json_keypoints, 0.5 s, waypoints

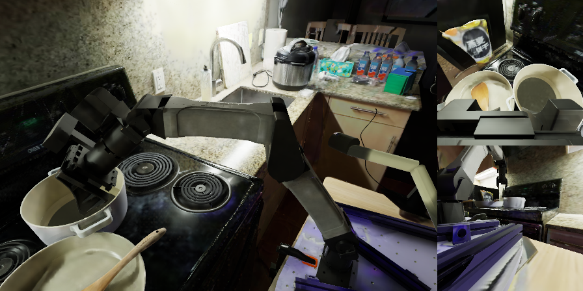R 498 279 232, 54 54 -64, 69 -72 -3, 50. Camera 65 471 629, 42 -72 -55, -86 -51 0
{"arm": {"points": [433.0, 214.2, 309.3, 473.5, 304.8, 233.2, 522.2, 254.0, 231.2]}}

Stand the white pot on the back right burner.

{"arm": {"points": [468.9, 177.2, 301.1, 555.9, 226.6, 226.0, 561.2, 156.8, 219.1]}}
